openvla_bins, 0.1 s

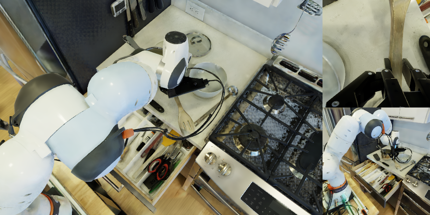R 60 -60 1026, 4 45 89, -95 29 -11, 22. Camera 979, 0 -46 -89

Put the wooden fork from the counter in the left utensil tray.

126 129 128 128 129 130 1
